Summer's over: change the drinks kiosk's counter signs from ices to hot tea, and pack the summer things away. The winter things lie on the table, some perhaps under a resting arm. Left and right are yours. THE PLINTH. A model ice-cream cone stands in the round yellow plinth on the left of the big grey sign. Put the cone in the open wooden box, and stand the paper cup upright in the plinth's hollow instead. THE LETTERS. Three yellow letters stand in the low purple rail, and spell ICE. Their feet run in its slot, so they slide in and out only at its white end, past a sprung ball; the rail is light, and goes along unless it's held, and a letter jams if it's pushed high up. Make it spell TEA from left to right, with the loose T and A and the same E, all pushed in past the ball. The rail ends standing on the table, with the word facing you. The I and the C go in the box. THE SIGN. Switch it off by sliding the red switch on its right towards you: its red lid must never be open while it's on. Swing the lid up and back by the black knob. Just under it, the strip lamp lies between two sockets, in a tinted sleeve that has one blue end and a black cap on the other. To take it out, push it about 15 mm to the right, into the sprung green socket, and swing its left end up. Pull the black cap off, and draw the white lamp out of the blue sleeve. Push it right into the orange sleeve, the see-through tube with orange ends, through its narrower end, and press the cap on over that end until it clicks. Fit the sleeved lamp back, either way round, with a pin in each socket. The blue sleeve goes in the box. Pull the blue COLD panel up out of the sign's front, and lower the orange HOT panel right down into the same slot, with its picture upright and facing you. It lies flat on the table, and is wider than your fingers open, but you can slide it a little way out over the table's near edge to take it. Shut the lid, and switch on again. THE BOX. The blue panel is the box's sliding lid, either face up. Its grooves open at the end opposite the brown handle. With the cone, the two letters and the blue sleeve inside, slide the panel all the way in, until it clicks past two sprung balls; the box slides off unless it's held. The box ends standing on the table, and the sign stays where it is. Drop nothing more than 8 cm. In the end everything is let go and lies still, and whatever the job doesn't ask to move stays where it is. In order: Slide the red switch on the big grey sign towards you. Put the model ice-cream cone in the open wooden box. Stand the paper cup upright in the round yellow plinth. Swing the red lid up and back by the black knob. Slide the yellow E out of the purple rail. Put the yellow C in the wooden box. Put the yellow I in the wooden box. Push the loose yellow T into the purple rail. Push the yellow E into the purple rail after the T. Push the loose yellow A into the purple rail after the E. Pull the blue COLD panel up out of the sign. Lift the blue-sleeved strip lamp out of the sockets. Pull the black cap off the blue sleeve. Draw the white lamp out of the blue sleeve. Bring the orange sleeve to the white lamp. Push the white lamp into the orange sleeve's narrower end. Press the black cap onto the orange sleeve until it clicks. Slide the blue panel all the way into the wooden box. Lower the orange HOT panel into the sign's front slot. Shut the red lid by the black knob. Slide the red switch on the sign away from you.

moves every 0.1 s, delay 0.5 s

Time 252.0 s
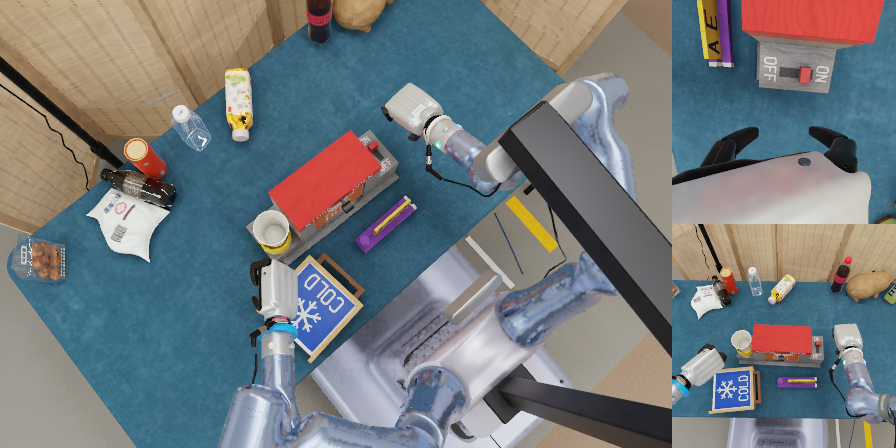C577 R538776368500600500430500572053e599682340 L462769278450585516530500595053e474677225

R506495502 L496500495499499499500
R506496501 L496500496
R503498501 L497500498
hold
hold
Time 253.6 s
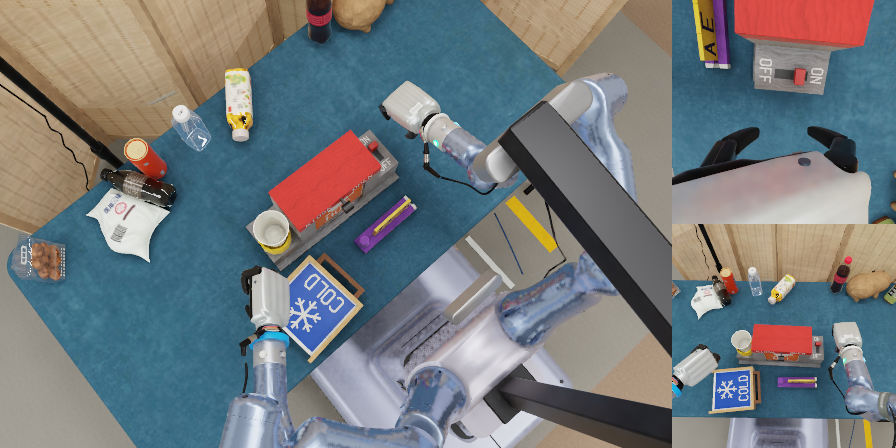C577 R534777368499600500430500572048e597683340 L459770274452587514528500596053e474676223

R497519498
R499516499
R501516499
R501512500
R500508500
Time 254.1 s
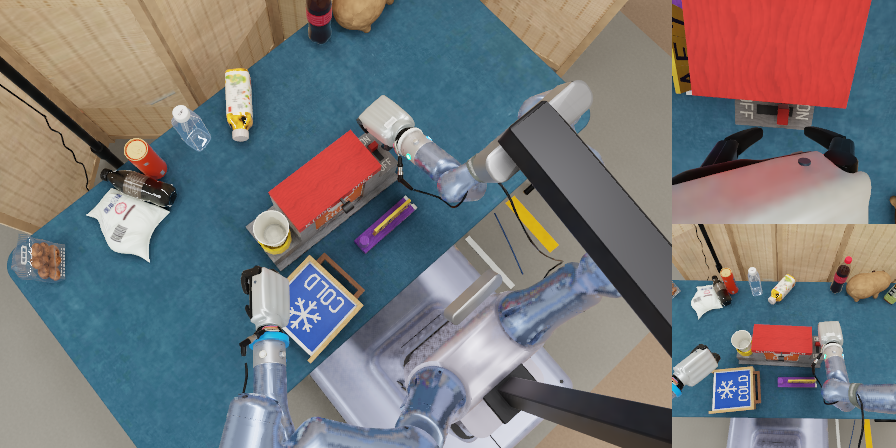C577 R523787365499600500430500571043e586693339 L459770274452587514528500596053e474676223

R500506500
R500507499
R500508499
R500508499
R500507500
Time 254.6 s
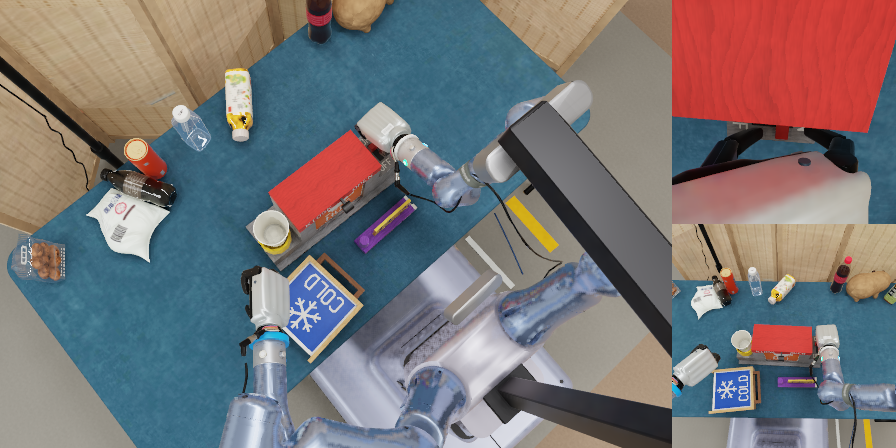C577 R523794365499600500430500571042e584700339 L459770274452587514528500596053e474676223

R501504500
hold
hold
hold
R498501501
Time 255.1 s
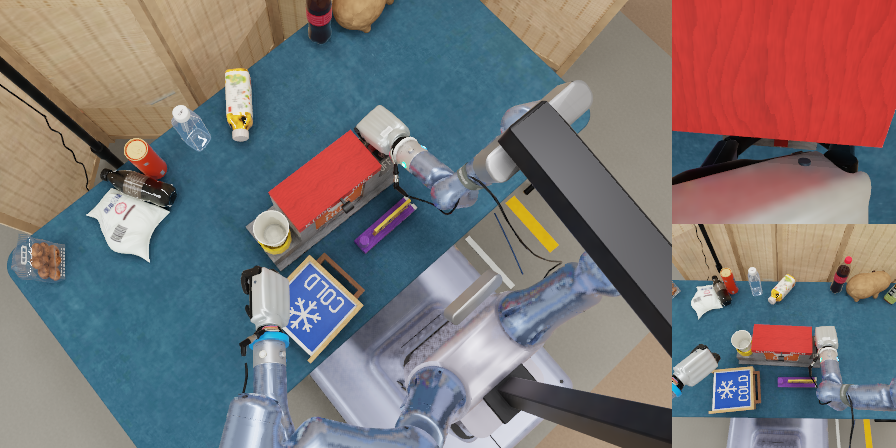C577 R523797365499600500430500571042e583703339 L459770274452587514528500596053e474676223

R497501502
R496500504
R496500504
R496500503
R496499503
R495500503
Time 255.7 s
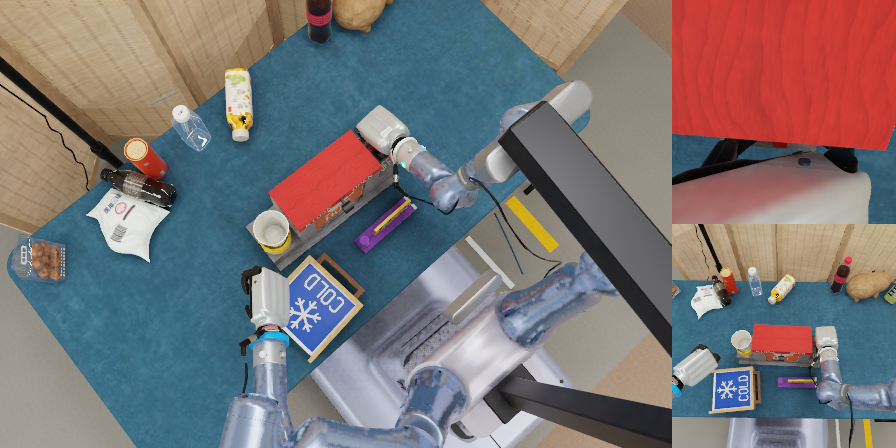C577 R522798365499600500430500572042e583703339 L459770274452587514528500596053e474676223

R495500503
R495499503
R495499503
R496498502
R500500500500500500500
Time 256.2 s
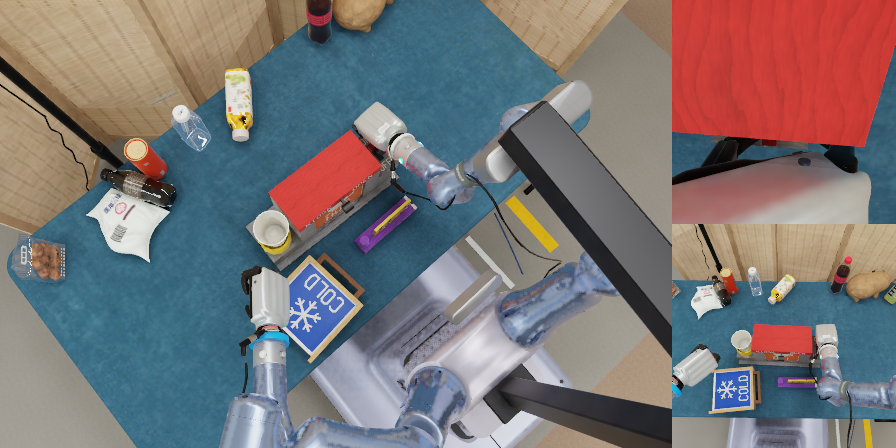C577 R521798367499600500430500572042e583704339 L459770274452587514528500596053e474676223

hold
hold
hold
R500497497
R501495494
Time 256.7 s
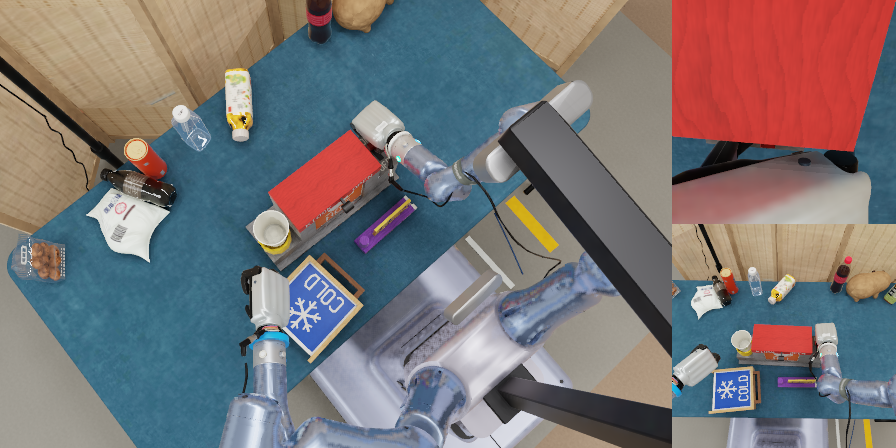C577 R520799368500600499430501571042e583703339 L459770274452587514528500596053e474676223

R502484495
R503475499
R507465504
R512462505
R523463508500500500511
R532467509500500500511
R540469512500501500514
R541470512500500500513
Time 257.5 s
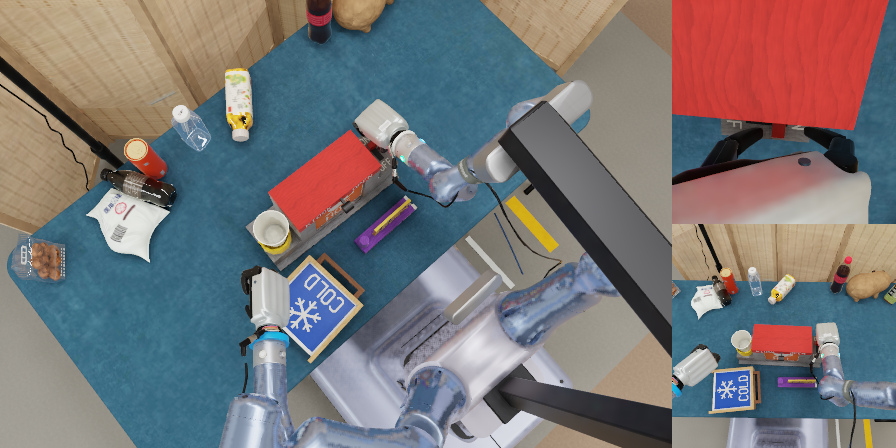C577 R522792367500600499430501571042e585697339 L459770274452587514528500596053e474676223

R526482508500500500508
R509494503
hold
hold
hold
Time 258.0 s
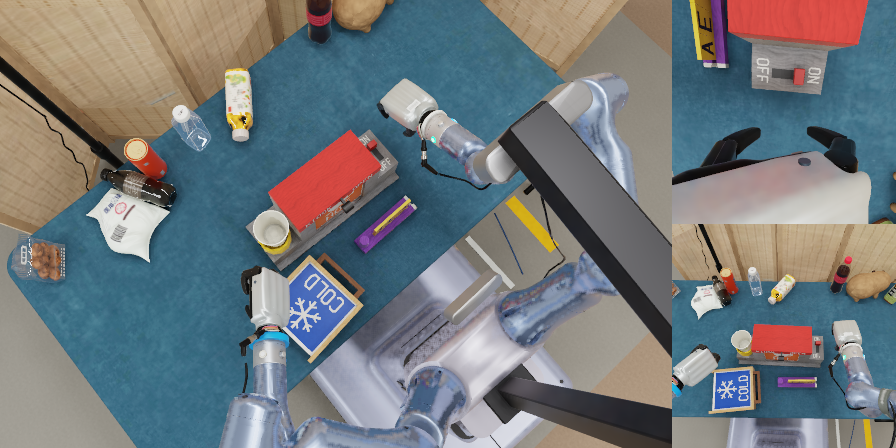C577 R537775370500600499430501571050e599681340 L459770274452587514528500596054e474676223

hold
hold
hold
hold
hold
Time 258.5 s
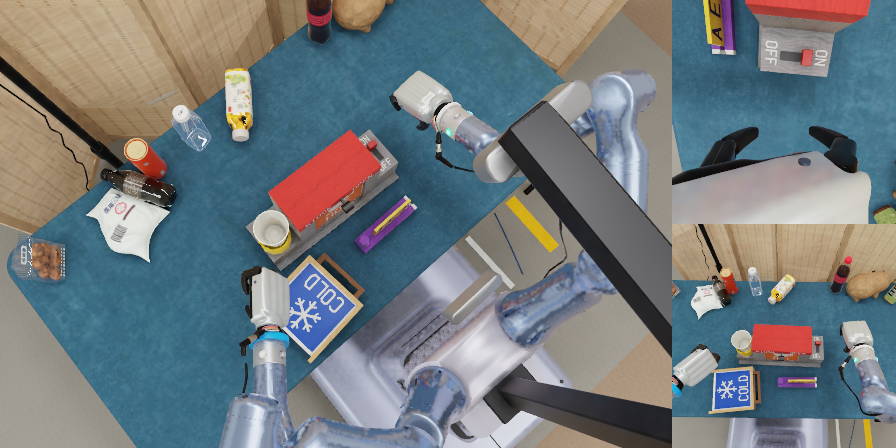C577 R541772372500600499430501571053e605677339 L459770274452587514528500596054e474676223

hold
hold
hold
hold
hold
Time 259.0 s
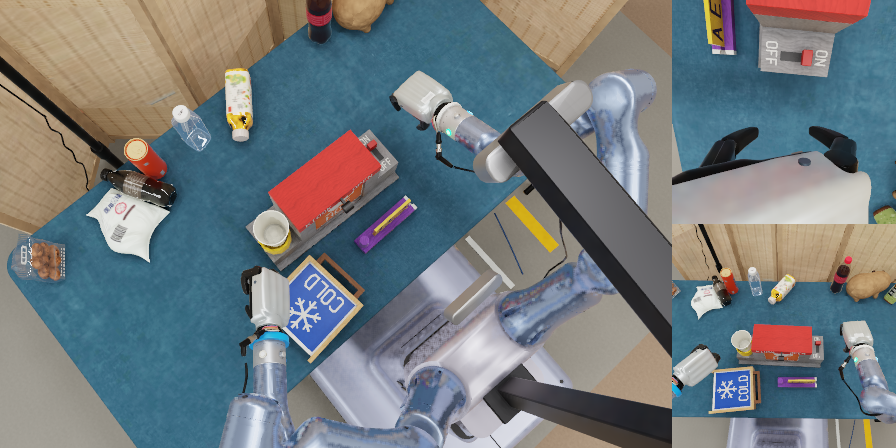C577 R541772372500600499430501571053e605677339 L459770274452587514528500596054e474676223

done
